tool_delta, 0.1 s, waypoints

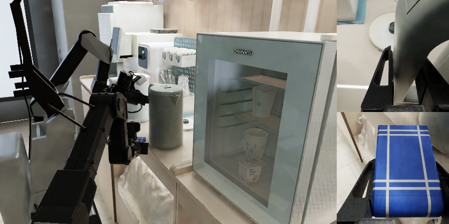R -116 471 933, 9 35 93, 100 0 -9, 52. L -59 344 1120, 81 34 48, 51 0 -86, 19. Camera 494, 0 33 94, 100 -1 0

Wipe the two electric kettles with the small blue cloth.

R501499500501500500459 L500500500500500500481
